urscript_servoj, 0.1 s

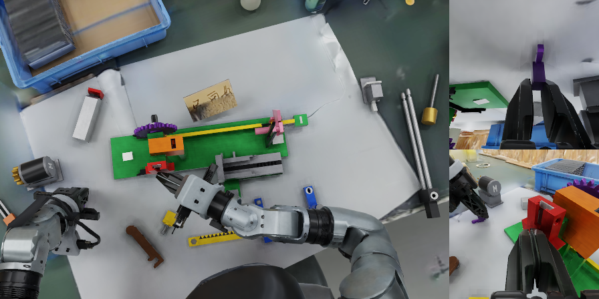R joints -35 -21 53 -24 31 25 -21, 264 85 96, 68 70 -21, 71 -70 0, 0. L joints -62 85 -64 2 95 -45 4, 296 250 22, 40 -15 -90, 36 93 0, 9. Camera 155 4 824, 17 -5 -98, -30 -95 0
servoj([-0.6170, -0.3729, 0.9257, -0.4102, 0.5406, 0.4336, -0.3652]) # right
rq_move(255) # right
servoj([-1.0746, 1.4847, -1.1181, 0.0393, 1.6508, -0.7842, 0.0655]) # left
rq_move(227) # left

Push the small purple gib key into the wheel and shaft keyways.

servoj([-1.0722, 1.4865, -1.1181, 0.0388, 1.6508, -0.7787, 0.0673]) # left
rq_move(255) # left
